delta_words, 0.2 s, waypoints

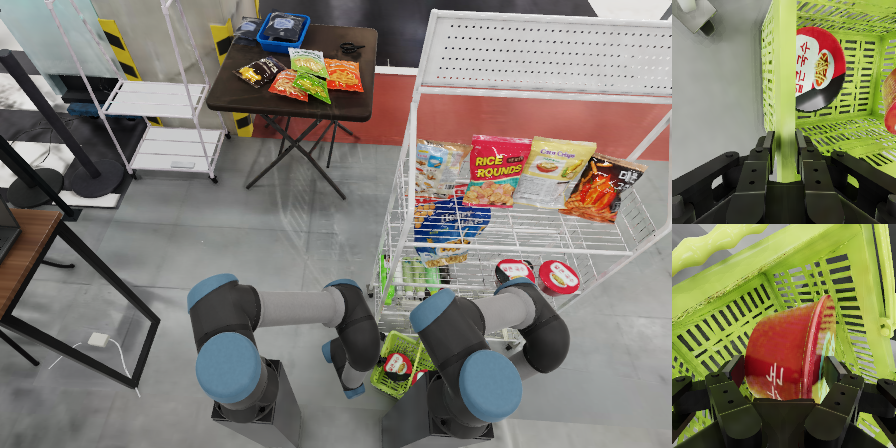R 458 1669 342, -42 87 -27, -72 -50 -47, 69. L 209 1661 409, 34 93 -17, 83 -38 -41, 17. Camera 1849, 2 83 56, 100 -2 0

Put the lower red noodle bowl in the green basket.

R down 3 cw 1 close 40 L right 0 tipaway 0 close 17
